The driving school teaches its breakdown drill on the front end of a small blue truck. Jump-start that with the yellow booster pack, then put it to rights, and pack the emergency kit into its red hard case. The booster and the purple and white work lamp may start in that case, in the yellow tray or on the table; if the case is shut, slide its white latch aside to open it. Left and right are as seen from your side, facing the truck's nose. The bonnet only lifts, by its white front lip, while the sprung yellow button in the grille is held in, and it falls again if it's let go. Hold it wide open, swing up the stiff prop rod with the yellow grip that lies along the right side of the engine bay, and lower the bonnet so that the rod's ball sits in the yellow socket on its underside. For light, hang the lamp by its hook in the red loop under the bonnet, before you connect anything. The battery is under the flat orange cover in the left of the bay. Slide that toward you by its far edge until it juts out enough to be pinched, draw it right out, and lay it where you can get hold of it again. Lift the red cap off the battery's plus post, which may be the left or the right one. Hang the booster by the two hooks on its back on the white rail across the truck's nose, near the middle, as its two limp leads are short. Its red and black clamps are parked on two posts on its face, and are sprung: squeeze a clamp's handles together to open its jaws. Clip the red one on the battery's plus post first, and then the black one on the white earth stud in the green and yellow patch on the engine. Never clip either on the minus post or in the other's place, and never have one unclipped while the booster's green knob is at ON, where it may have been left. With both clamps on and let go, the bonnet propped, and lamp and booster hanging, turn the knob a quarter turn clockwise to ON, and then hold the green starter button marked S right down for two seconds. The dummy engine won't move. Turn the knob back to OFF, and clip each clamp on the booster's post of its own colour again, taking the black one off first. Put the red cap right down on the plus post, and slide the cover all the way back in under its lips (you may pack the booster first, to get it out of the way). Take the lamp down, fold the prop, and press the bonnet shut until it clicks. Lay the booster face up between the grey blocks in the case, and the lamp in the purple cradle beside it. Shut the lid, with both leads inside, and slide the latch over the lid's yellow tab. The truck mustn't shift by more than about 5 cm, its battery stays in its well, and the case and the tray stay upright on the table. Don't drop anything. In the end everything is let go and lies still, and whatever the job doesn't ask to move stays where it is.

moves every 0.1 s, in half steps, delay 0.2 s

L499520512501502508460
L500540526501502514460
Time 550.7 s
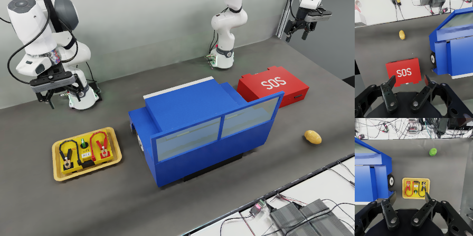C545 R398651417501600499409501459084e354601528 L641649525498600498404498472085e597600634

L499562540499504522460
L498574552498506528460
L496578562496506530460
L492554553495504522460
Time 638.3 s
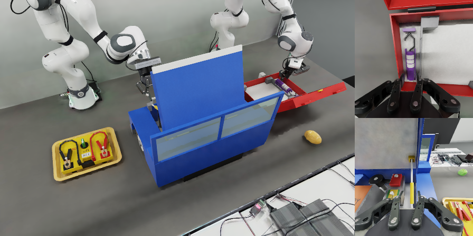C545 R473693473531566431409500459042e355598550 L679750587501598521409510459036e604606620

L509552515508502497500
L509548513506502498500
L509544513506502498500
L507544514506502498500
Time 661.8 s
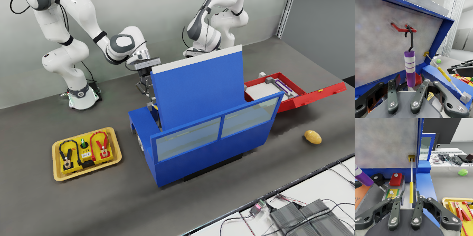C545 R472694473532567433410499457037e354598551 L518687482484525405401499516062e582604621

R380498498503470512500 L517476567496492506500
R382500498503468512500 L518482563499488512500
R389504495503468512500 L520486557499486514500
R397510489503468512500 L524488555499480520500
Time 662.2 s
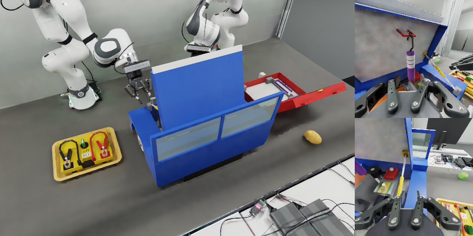C545 R458696470535570438416494446037e346598555 L520685492484525404401497516062e580601631

R405514484503464514500 L528490554498476526500
R423514487503468512500 L527490548498476526500
R431518483505466512500 L530490552498474528460
R437520480505462512500 L532490558500472530460
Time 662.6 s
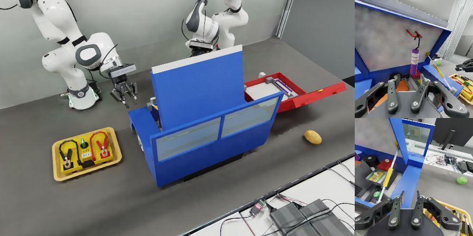C545 R442698465538573444427487433037e337599557 L523685499490525404401486507062e578598639

R449518485505466510500 L528488552500476526460
R450522479505464510500 L528488556502476530460
R452524475505464512500 L532492560504474534470
R461520481503468510500 L530496552506476530478
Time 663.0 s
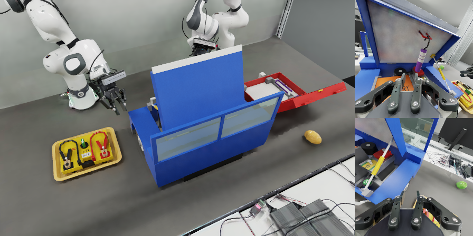C545 R432702458540578451439482422037e330600552 L528685506498527404404474495026e578597646

R460526475505466512500 L534502556510476529490
R462528466505464514500e432528438 L542506559512474529500
R470522470505468512500 L540506551512478525500e539498541
R472524464507466514500 L542510551518480523500e543500541
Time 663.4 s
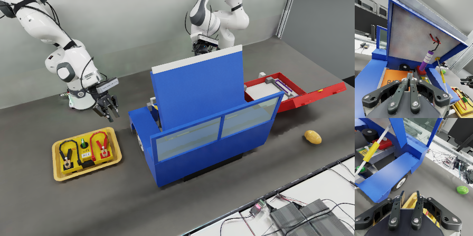C545 R423707452540581458454479414037e323602544 L533686514505532405410460482000e583596652

R469528460507464516500 L544514551526480522500
R478524465507468512500 L537512544525484514500
R475528462507468514500 L538512532529488508500
R473534462509466515500 L542514521534492504500
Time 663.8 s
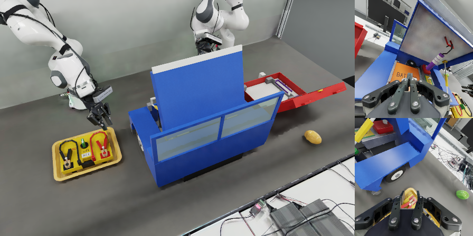C545 R416712444537586466470476408037e318605535 L540688521511542410420449467000e588596658

R480530469509470513500 L535514514532496500500
R478534467511468513500 L534516492536500494500
R474540466511464515500 L532520474539504489500
R480534473511470511500 L522518470533506488500
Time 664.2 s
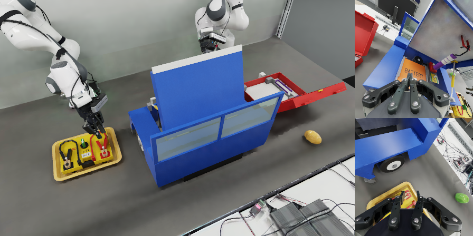C545 R409718437532591472486476404037e316607528 L545690524513557419426451454000e592596661

R476538474513468513500 L514520441533510484500
R472544476515466517500 L504528418537514481500
R481536483515472513500 L493532420533514482500
R481538485515474511500 L483538403533518480500
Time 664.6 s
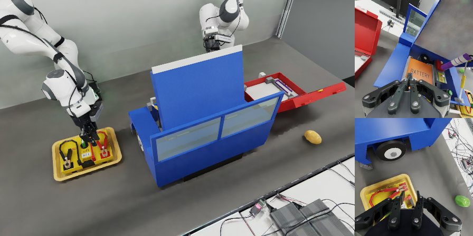C545 R402724431524595480502478402037e316609522 L551691522514569429425461447000e592596659

R479540489515472513500 L477544395532520476500
R477542491515472513500 L477544393532520474500
R476544494517474513500 L476544387530520474500
R478542497515476511500 L475542391528520474500
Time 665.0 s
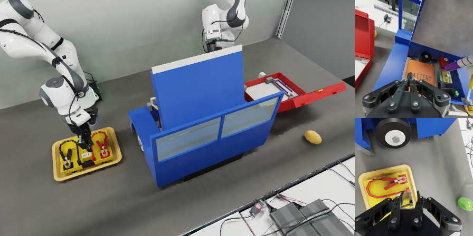C545 R395730428515598487515485402037e318611517 L551693512514578439419473447000e589597649

R480538499515478509500 L473540402524518476500
R484534499513480507500 L476538413523516478500
R490530499510482505500 L477536429519514483500
R496526498508484503500 L478534441517514485500
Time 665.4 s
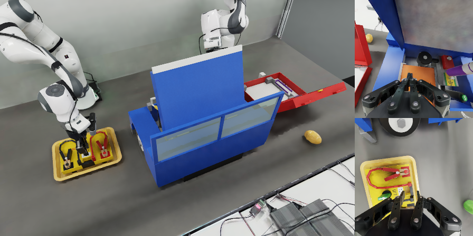C545 R389735428506600494525493403037e319612513 L550695500516583447414486451000e581599637

R500524498506486502500 L479532451517512487500
R502522500506488502500 L481530459515512487500
R504520500506488500500 L481530463515512487500
R504518500506488500500 L480530465513510489500
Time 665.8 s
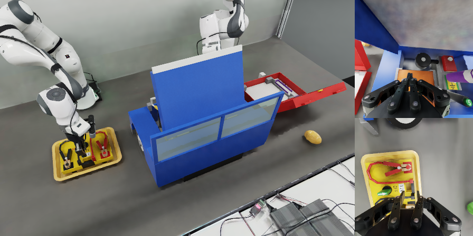C545 R386738428502600496529496404037e319613511 L549696493518585451412491454000e577601630

R504518498506488500500 L480532467513510489500
R502518498508488499500 L480534467513510491500
R506518498506490498500 L482534471513510491500
R510516497506492496500 L484534477514508493500
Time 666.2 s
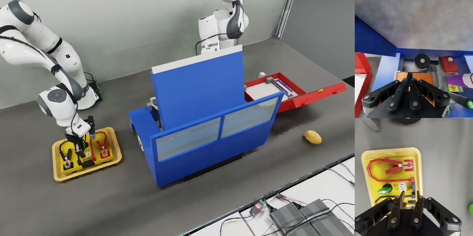C545 R384739428499600498532498405037e320613510 L548696490519586452411495455000e575602627

R514514497506492496500 L485532483512508493500
R514512499506492496500 L487530485510508493500
R516512497504492496500 L487530487510508493500
R516512497504492496500 L487530489510506493500
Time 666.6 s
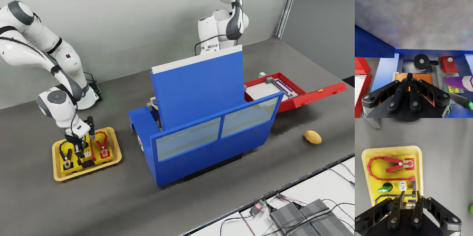C545 R383740428498600498532499405037e320614509 L548697488519586453410496456000e574603625

R514510499504494496500 L487528487510506495500
R510508499504496496500 L491522489506504496500
R504504500 L495514490
L500504496
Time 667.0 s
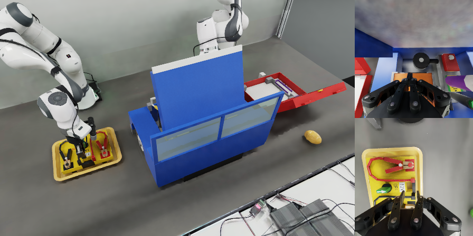C545 R385741428499600500535500406037e319615508 L547700488520587456409499458000e573604623

L502496502
R498496500 L502492506
R496496500 L502492506
R496496500 L503494508
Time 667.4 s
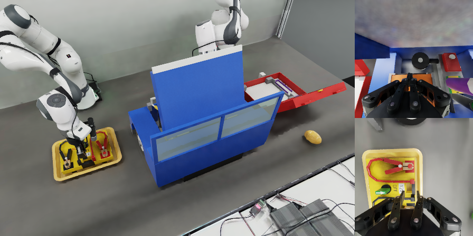C545 R386742428501600501536501407037e317617506 L546701486520588456409501459000e572606620

R496496500 L503496508
R496496500 L503496508
R496496500 L503496508
R496496500 L503496508
R496496500 L503496508
R496496500 L503498508
R496496500 L503500508
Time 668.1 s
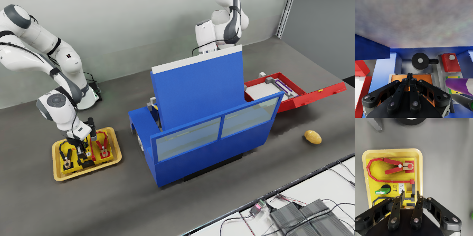C545 R386742428501600501536501407037e317617506 L546701486520587456409501459000e572606621

R494496500 L501502508
R494498500 L500504506
R494498500 L500502504
R496498500
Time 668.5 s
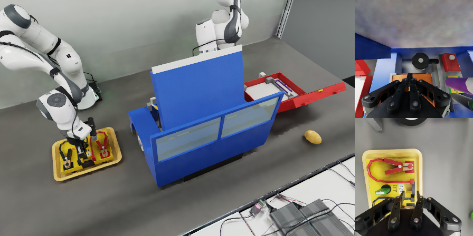C545 R386742428501600501536500407037e317617506 L546700486520588456409501459000e572605621

R496500502
hold
hold
R500502504
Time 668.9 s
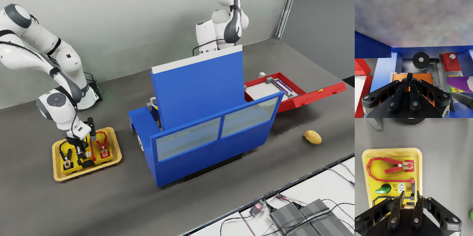C545 R385741427500600500536500407037e318617507 L547701487520588456409501459000e572605622

R502502504
R502502504
R502502504 L505514482
R502502504 L512526467
L517540457
L520552447
L515560451
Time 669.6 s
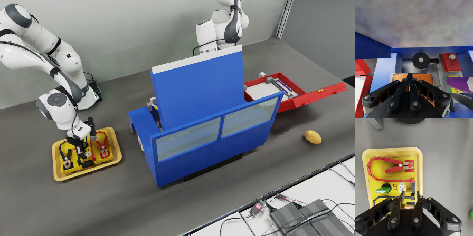C545 R385741428500600500536500407037e318616507 L547701486520588456409500459000e572605621

L505562456
L497558462
L494556466
L496540468
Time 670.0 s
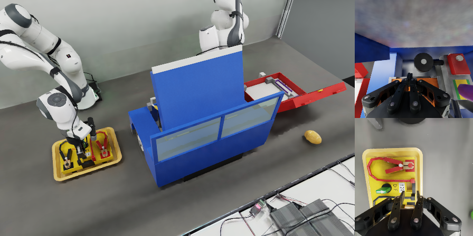C545 R385741428500600500536500407037e318616507 L550708484520588456409500459000e572607618

L498526470
L491524491
L483522509
L476520526
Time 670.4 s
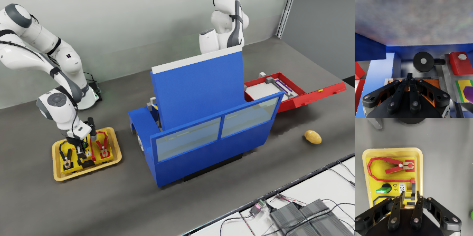C545 R385741428500600500536500407037e318616507 L550711483519588456408500460000e571609616

L471518542
L471514550
L475506552
L481500547
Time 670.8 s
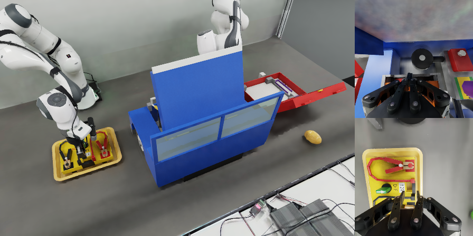C545 R385741428500600500536500407037e318616507 L547713486519588456408500460000e571608616

L490498535
L496500528
L498502524
L496502524
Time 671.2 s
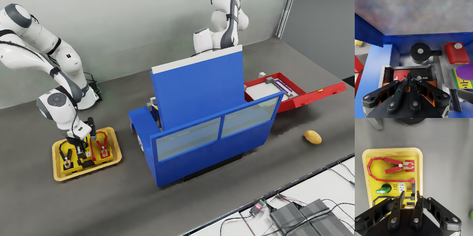C545 R385741428500600500536500407037e318616507 L543713491519588456408500460000e571607620

L494502524
L492502525
L492502525
L495502518
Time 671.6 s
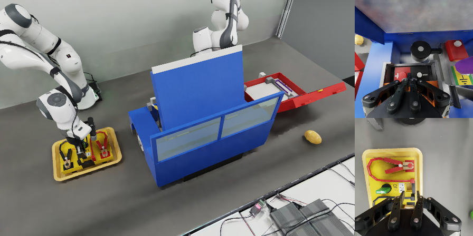C545 R385741428500600500536500407037e318616507 L543713494519588456408500460000e571606621

L497502514
L501500508
L500500506
L502500504
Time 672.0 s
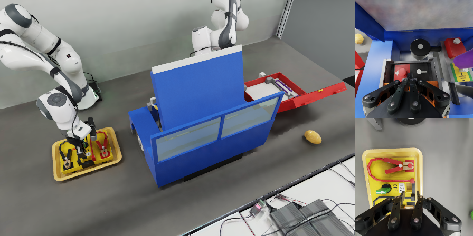C545 R385741428500600500536500407037e318616507 L541714496519588456408500460000e572605622

L502500504
L500500504
L500500504
hold
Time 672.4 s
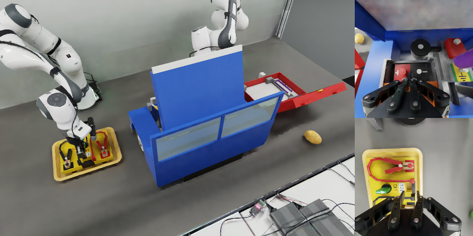C545 R385741428500600500536500407037e318616507 L541714496519588456408500460000e572605623

L504500502
L506500500
L506500500
hold
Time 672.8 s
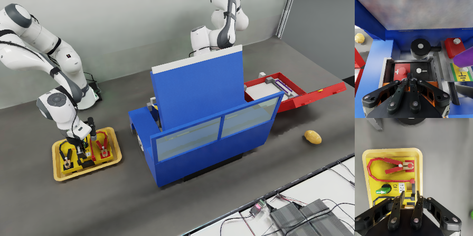C545 R385741428500600500536500407037e318616507 L541714497520588456409500459000e571605623

hold
hold
hold
hold
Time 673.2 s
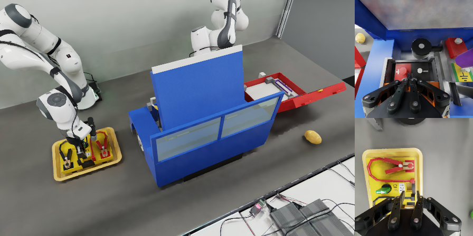C545 R385741428500600500536500407037e318616507 L542714497520588456409501459000e572605623

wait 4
L500476496
L501454492
L501432508499502492528
L498420526501506486528
L491424551502510476528
L485434569502514468515
L485450573502514468500
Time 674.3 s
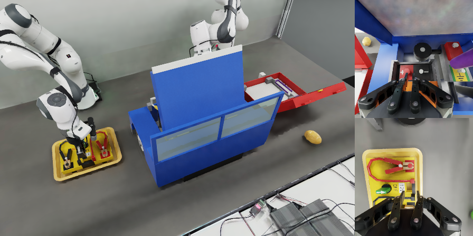C545 R385741428500600500536500407037e318616507 L543705499525586456409505458020e573603627

L481464581502514468500
L484472585502514466500
L487480573502512472500
L483482577504514468500
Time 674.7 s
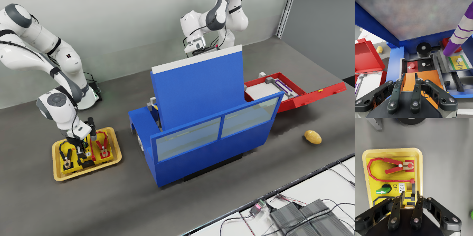C545 R385741428500600500536500407037e318616507 L541696509537581454409522465028e576600635

L479482580504516464500
L482488561504512472500
L476494564504516470500
L474496568506518466500
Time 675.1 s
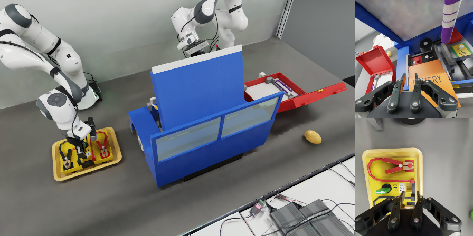C545 R385741428500600500536500407037e318616507 L540692521549573452413539471028e576598640

L473502574507520457500
L465506577509522453500
L461514571509524451500
L460522561511526451500
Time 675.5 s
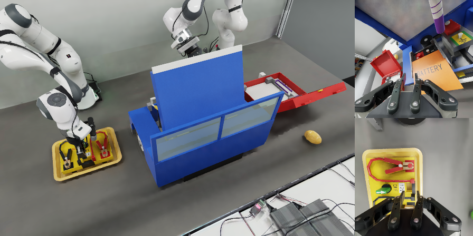C545 R385741428500600500536500407037e318616507 L537690531559563450420555477028e575598643

L457534549513524451500
L457546539515524449500
L454556529514522447500
L451562523514522445500
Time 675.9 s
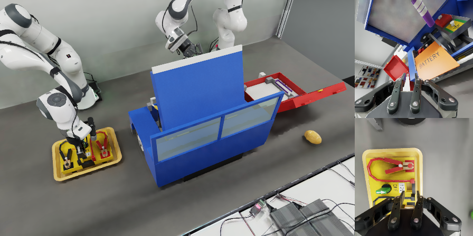C545 R385741428500600500536500407037e318616507 L533690542566549443434573486028e571599644

L449568513514520445500
L446572508514518445500
L446576496512516445500
L445578488512514447500
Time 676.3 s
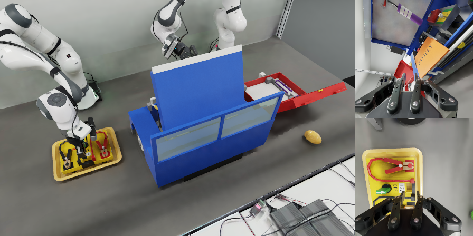C545 R385741428500600500536500407037e318616507 L528696548571529436457590494028e560603640

L453568485511508461500
L459566481512506465500
L462558478510504469500
L466554478510502471500
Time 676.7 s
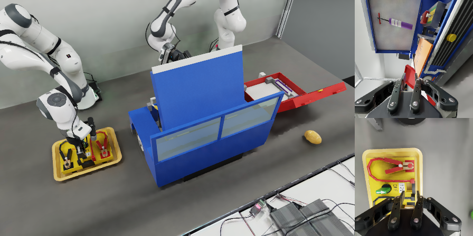C545 R385741428500600500536500407037e318616507 L524702547571515431476597496028e550608635

L471552482510502473500
L473550486510500477500
L477548486511500479500
L479546485509500481500
